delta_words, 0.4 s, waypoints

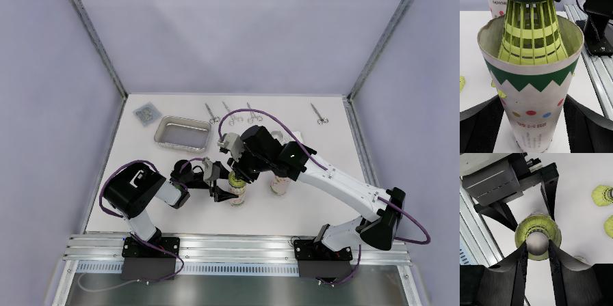R 24 727 364, -61 74 28, 43 1 90, 22. L 16 837 365, 100 0 -5, -5 0 -100, 64. Camera 963, -1 86 52, 100 1 0

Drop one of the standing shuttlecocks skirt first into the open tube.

R right 5 up 18 near 3 tipnear 1 ccw 1 tipright 1 open 34 L left 1 down 3 near 1 tipnear 1 close 14
